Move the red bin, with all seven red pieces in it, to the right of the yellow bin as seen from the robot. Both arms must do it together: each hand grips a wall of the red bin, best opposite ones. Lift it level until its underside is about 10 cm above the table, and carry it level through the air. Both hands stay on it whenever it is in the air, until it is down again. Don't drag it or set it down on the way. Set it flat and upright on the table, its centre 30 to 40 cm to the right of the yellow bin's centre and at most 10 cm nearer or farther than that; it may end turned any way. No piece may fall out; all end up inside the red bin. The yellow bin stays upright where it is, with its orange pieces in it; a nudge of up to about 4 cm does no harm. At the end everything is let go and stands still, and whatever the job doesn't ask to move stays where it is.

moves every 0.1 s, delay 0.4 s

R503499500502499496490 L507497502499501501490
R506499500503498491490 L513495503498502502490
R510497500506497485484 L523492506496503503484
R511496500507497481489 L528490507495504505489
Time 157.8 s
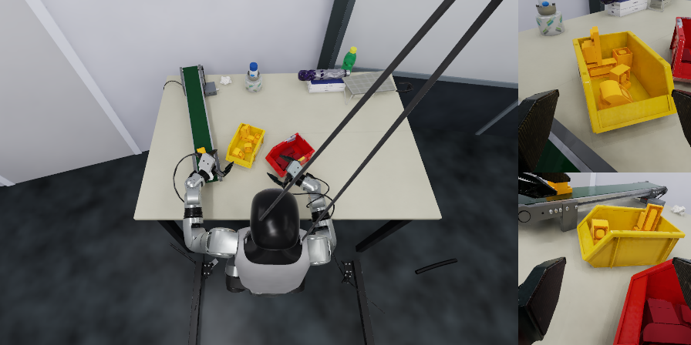C562 R512735386420506559558485580082e558738315 L466736392559513580580505441082e446735314

R513497500508496479483 L531491508494504505484
R513497501508496478488 L531494507494504506489
R515498501508496478486 L530497507494504505486
R515497501508496479492 L530498508494504505491
R516498502508497479495 L530500508494504505495
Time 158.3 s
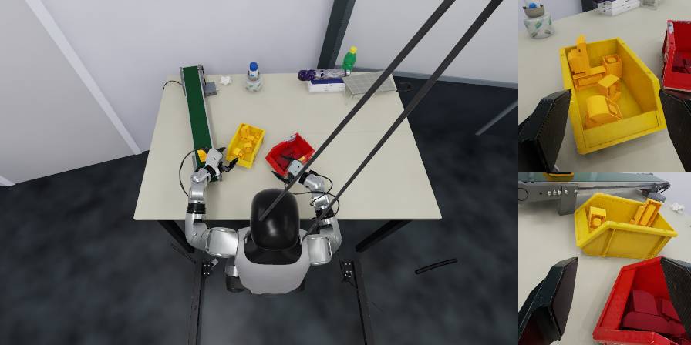C562 R516734385420519557550468581058e562734317 L475732395561519577577506437059e447733319

R516497502509497479500 L529501508493504505500
R517498503509497478500 L528504509493503505500
R517498503509496478500 L527505510493503505500
R518498503509496478500 L527506510494503506500
R519498503509497479500 L525507510494503506500
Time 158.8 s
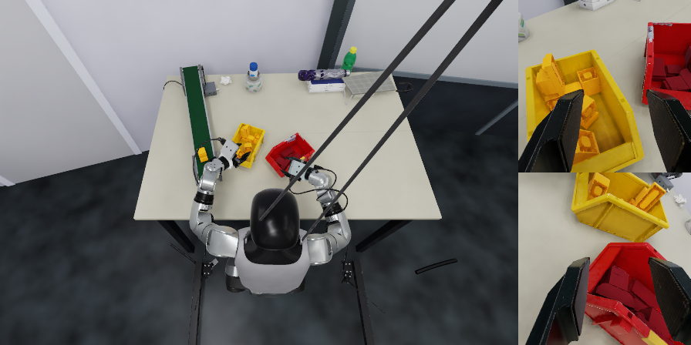C562 R521734385424536555533448579045e568729319 L487729398565527571573506432045e450730327

R520498504509497479500 L525508510494503506500
R520498504509497479500 L525509511494503505500
R521498505509497478500 L525510511494503505500
R521499505508498479500 L524511511494503505500
R516498505506499485500 L515507508497502504500
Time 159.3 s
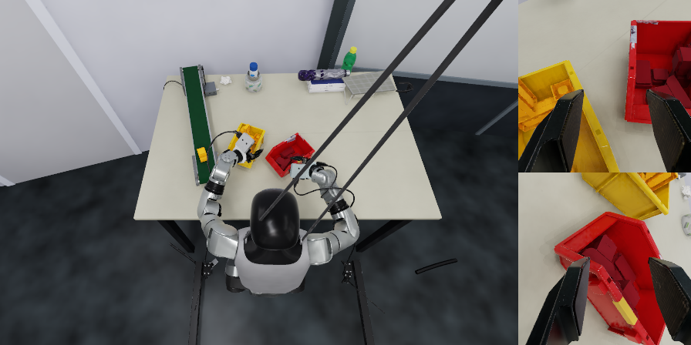C562 R529735385436554555506432573045e572722319 L500730402567538564567505426045e457725337

R515498504506499488500 L513506507498502504500
R514497504506499489500 L513504506499502504500
R515497505506500488500 L515503507498502503500
R514497505505501490500 L511503506499502503500
R512496505505501492500 L509503505
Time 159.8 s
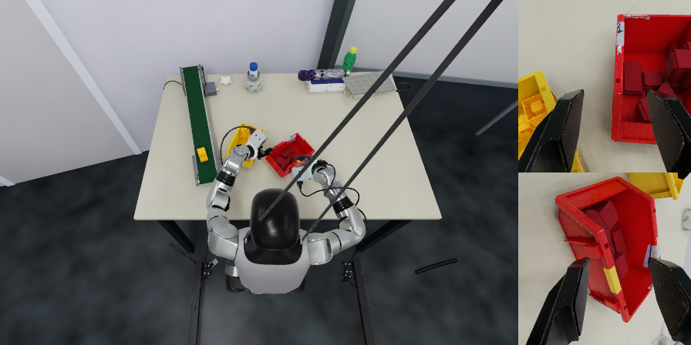C562 R534736386447563557484427567045e575718319 L508733405567546559564504424045e463721342

R511496505504500493500 L509501504500501502500
R510496505504500493500 L510500504500501502500
R511496505504501493500 L509499505500502502500
R512496505504501493500 L508500505
R510495505504501496500 L506499503
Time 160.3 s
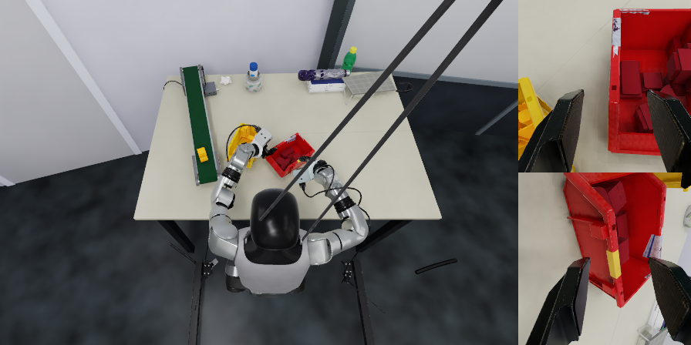C562 R538737386455567558472427563045e576716319 L513736407566550556563503422045e467719344

R507494504503501498500 L504498502
R507495504502503499500 L503495501
R508495504502503499500 L503496501
R507495504502503499500 L504495501
R506495504 L504495501
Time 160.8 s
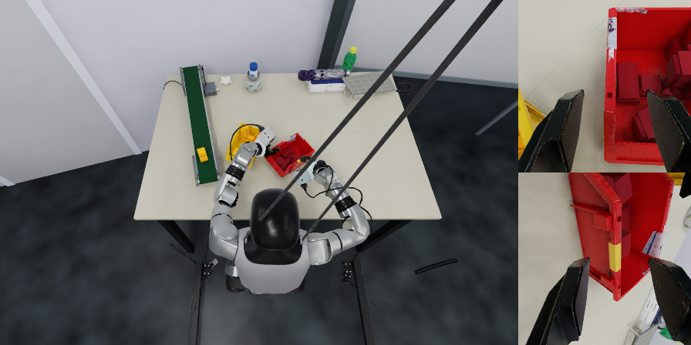C562 R539737386458569559465428559045e577715319 L515737408566552554562503421045e470717345

R505496503 L502496501
R504497502 L501498500
R502498501
hold
hold
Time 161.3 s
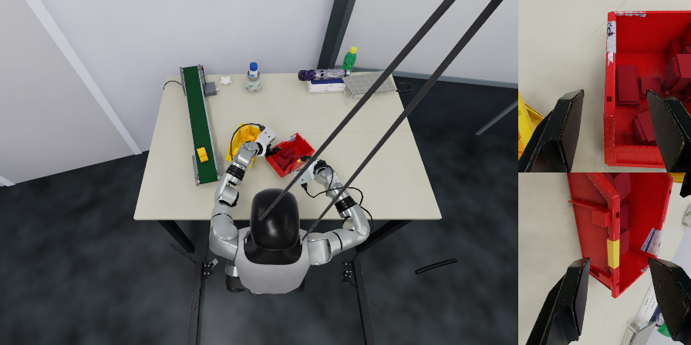C562 R540737387460569560465427559045e577715319 L516737408566551554561504421045e470717346

hold
hold
R497508507 L499508502
R494515512 L499515503499501500500
R493519515 L498518504
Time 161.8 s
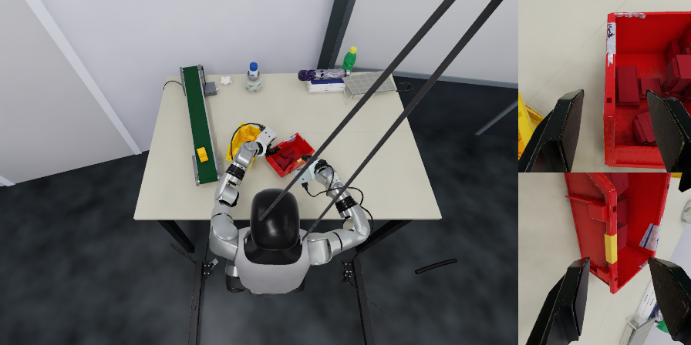C562 R541736387460568561465427559045e577715319 L516737408567551554561504421045e470717346

R494518512 L497519502
R495515509 L498514502
R496510506 L499511501
R495507505 L499511500
R495506505 L499511500
R494507505 L499512499
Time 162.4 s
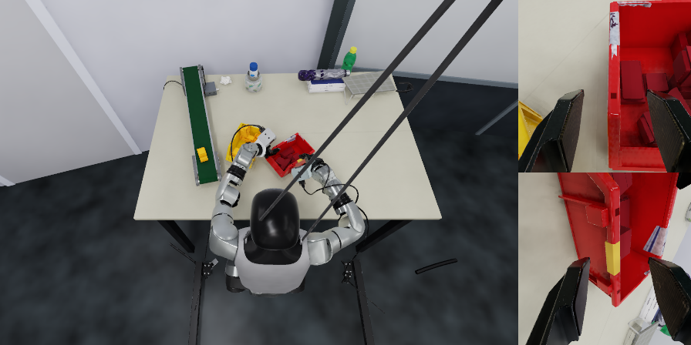C562 R539742392461568562466427559045e574717322 L516741410567551554560504420045e471717345

R494507505 L498512499
R493507505 L498512499
R494505504 L499510500
R495503502500500500460 L499508499499500500460
R496501501500500500460 L499506499499500500460
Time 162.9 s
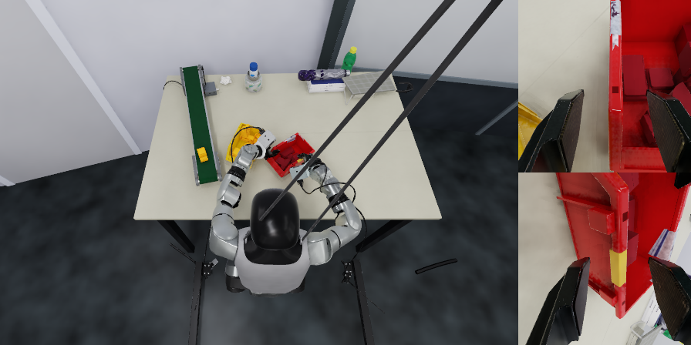C562 R538745394461569562466427560045e572719324 L516744410567551554560504420045e472718345

R496500500500499501470 L500503499500500500470
R496500500500499501487 L499504499500500500490
R496500500500499501487 L499503499500500500491
R497500500500499501487 L499503499499500501491
R496500500 L499503499499500501491
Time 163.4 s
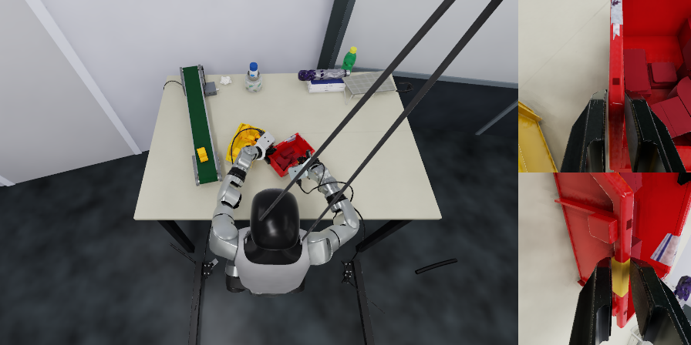C562 R538746395462569562466427560014e571719325 L516747410567551553560504420011e472718345

R497500500 L499503499
R498500500 L499502499
R498500500 L500502499
L500502500
L499502500
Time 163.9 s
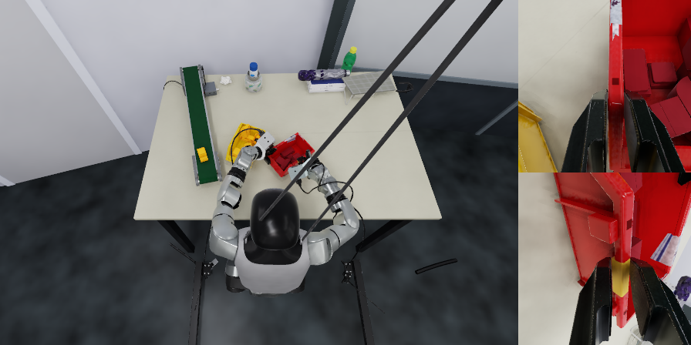C562 R537747396462569562465427559014e571719325 L515747410567551554560504420010e472718345

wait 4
R500493499 L499494500
R500485498 L499487500
R500469499 L499471500
R501454501 L500456502
R502443503503500499490 L500445503503499498491
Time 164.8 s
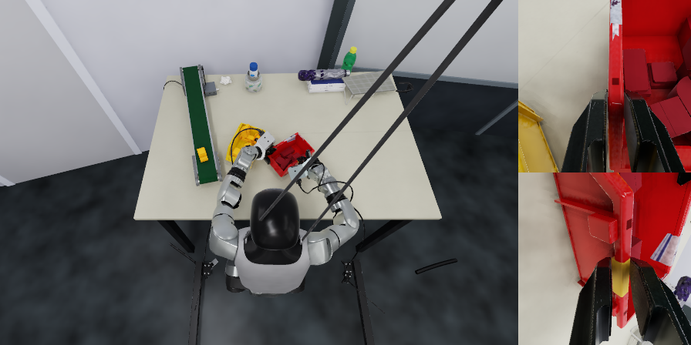C562 R537746396461568562466427560014e571718325 L515747410567552553560504420010e472717345

R502443502 L501445502502499498491
R502451501 L501453501
R502458501 L501460501
R502473500 L500475502
R502483501 L500486502
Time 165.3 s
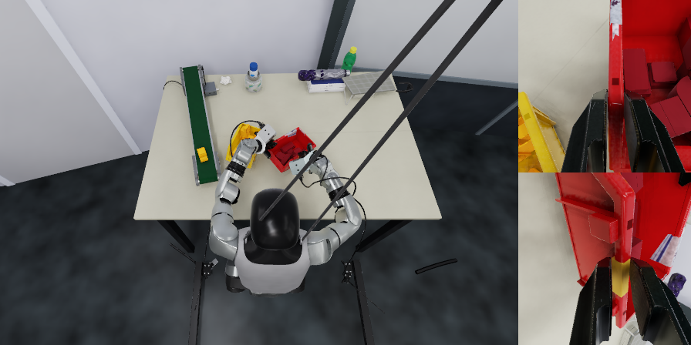C562 R537732395461570560466429561013e571714327 L515732410566554552560504420011e471712347

R502490501 L500492502
R502490502503501500490 L500492503503500498491
R502490502503501500490 L500492503503500498491
R502490502503501500490 L500492503503500498491
R501492502503500500490 L500493503
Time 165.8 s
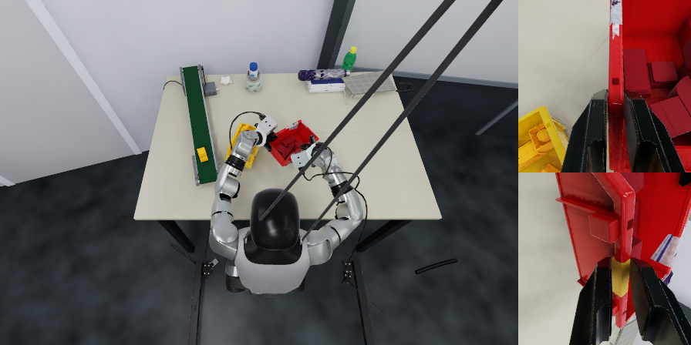C562 R537723395461570559466429562013e571709329 L515724410566554552560504420011e471707349

R501494502 L500495502
R501496501 L499497502
R501498501 L499498501
hold
hold
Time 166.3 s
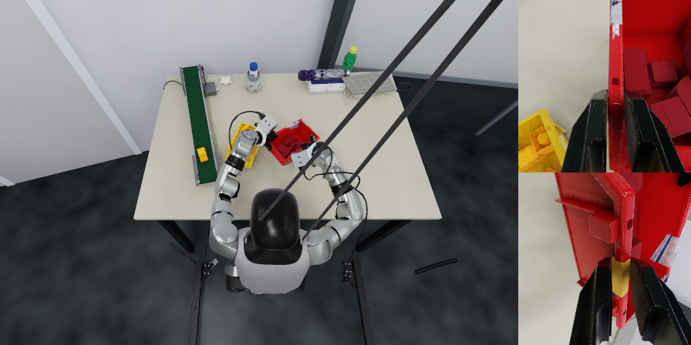C562 R537722395461570560466428561013e572709329 L515722410567552552560503420011e471707349

hold
hold
R508500499 L506501498
R516500497 L513501495
R529501494500499500490 L526502491499498500491
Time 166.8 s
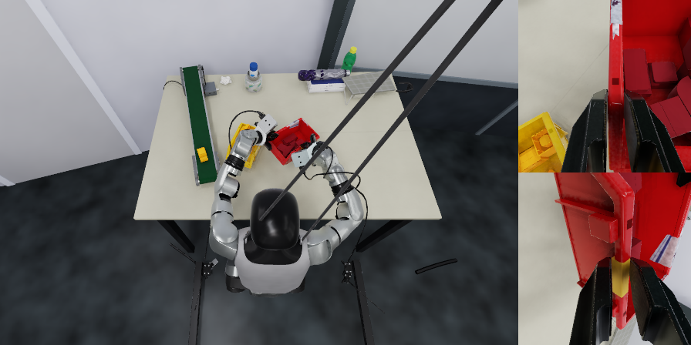C562 R537721395461569561466428560013e572709328 L515721410567552553560504420011e472707349

R537502491 L534504487498498500491
R530502492498498500490 L527504489
R529501491 L528503488498499500491
R534502489498498501490 L532503487498499501491
R541502487 L537503485499498501491
R540504487499498502490 L538505485
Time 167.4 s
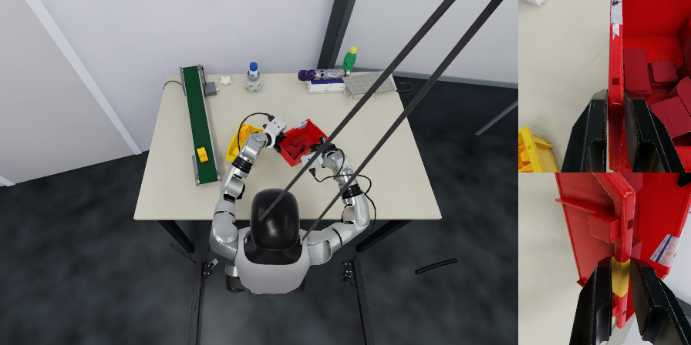C562 R548721393461569561463427558013e576707324 L526721407566551555562505421011e477708348

R540508487 L537508484499498501491
R539509487499499502490 L536510485
R529521489 L526522488
R520533492 L518533492
R512533495 L511533494
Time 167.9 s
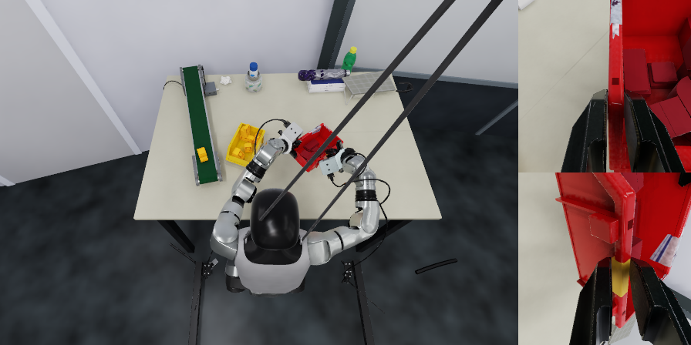C562 R563722388459569559461428557013e579705319 L540722401564551557564505424011e486710346

R507533498 L506532496
R505530498 L504529497
R504530498 L504528497
R504525498 L503524498
R504522498 L502521498
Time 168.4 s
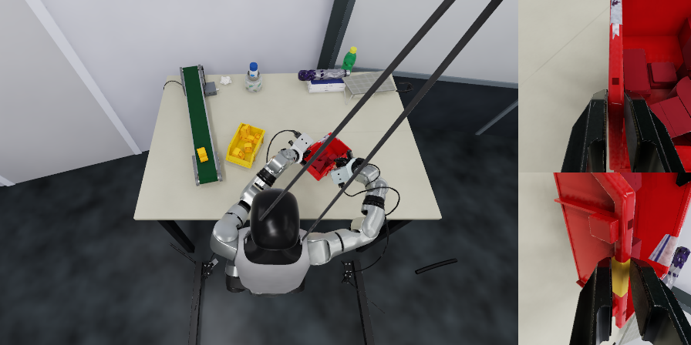C562 R570731385457569559461427557013e580707316 L547732398564552557565503424011e492714343

R504519497 L502518497
R504517497 L502516497
R503513497 L502512497
R503512497 L502511497
R503513496 L502512496
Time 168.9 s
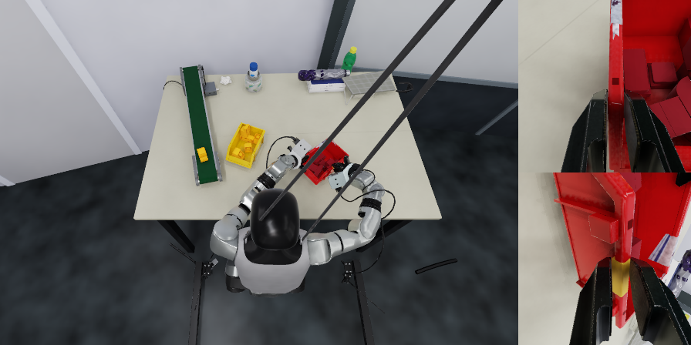C562 R570740385457568559461427556013e579711316 L547741399564551558565504424011e492718341

R503515496 L502514496
R503514496 L502513496
R503512497 L502511496
R503509496 L501509496
R503508496 L502507496
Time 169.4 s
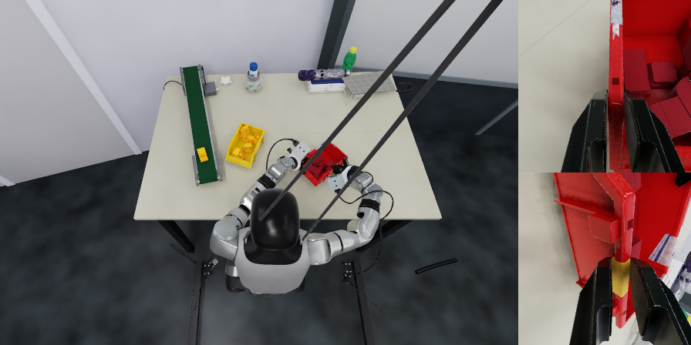C562 R570744385457568560461427556013e579712317 L548745399564551558565504424011e492719341

R503506497 L502505496
R503506497 L502505497
R503506497 L502505497
R503505497 L502505496
R502504497 L501503497
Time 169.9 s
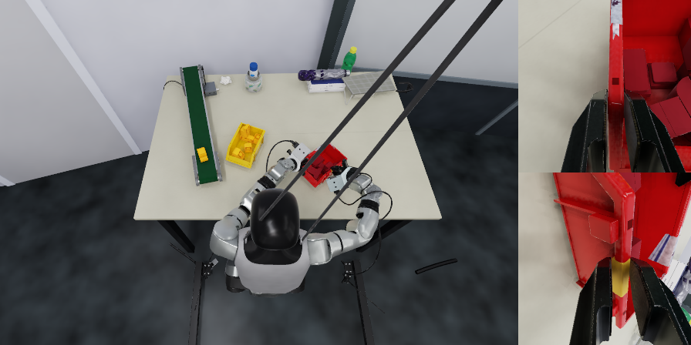C562 R570746385457568560461427556013e578713317 L548746398564551558565504424011e492720340

R502504497 L501503497
R502503498 L501503497
R502503498 L500503498
R502503498 L500503498
R501502498 L500503498
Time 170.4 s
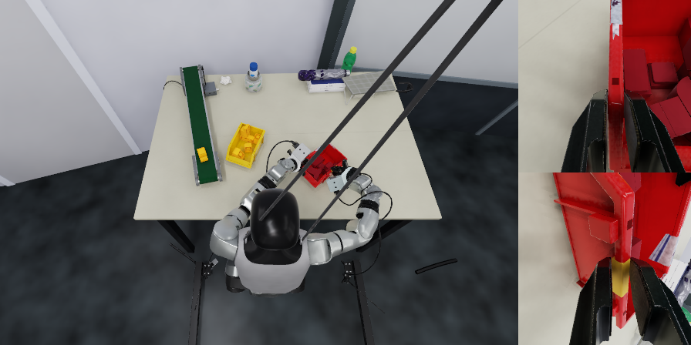C562 R571746385457568560463427557013e578713317 L548747398564551558565505424011e492720340

R501502499 L500502498
R501502499 L500502499
R501502499 L500502499
R501502499
hold
hold
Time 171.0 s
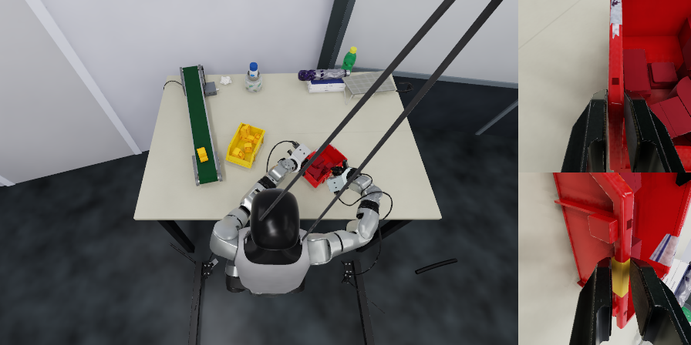C562 R571746385457568559463427557013e579713316 L548747398564551558565505424011e492720340

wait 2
R501501500500499500532 L500501500500499500535
R500501500500499500532 L500501500500499500535
R499501500500499500525 L501497501501500499527
R496497501502499501506 L504489504503501498507
R496497501 L504490503503501498500
R497497501 L502493503
R499496502 L500497501
R505488495 L501486500
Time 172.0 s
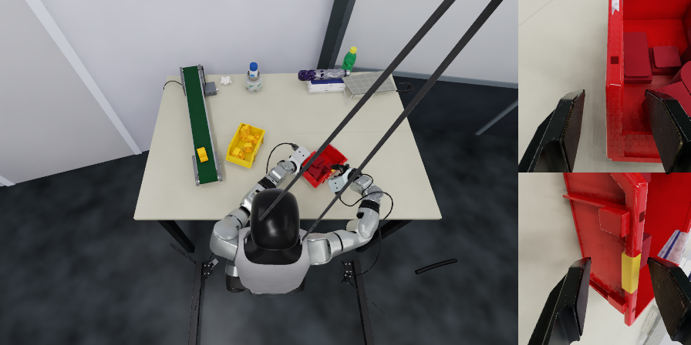C562 R572748384458570558462428559043e579713317 L547750397562554557565504424044e492721340

R511480488 L501474499
R516463480 L500461499
R517449478 L500453498
R509461485 L499469498
R501480494 L498489498
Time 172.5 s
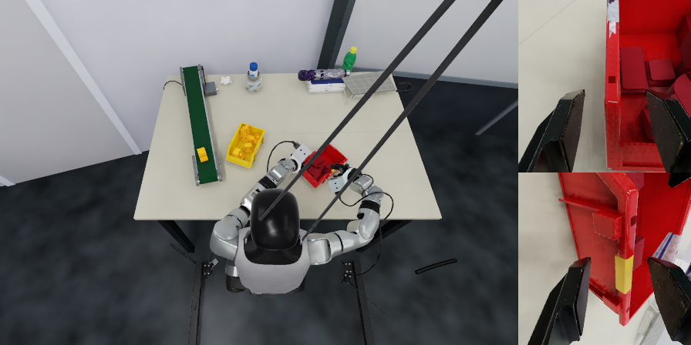C562 R574745383459569559463428558043e580711315 L548744397563552557564506424044e492719340

R498498498 L498501499
hold
hold
hold
hold
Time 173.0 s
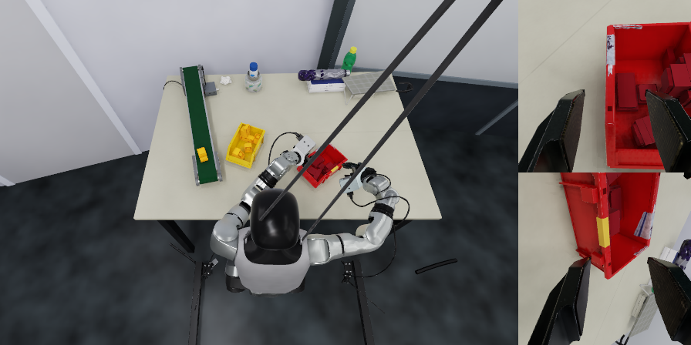C562 R577732377458568560463427557043e582705310 L549732397564552557564506424044e493715342

hold
hold
hold
hold
hold
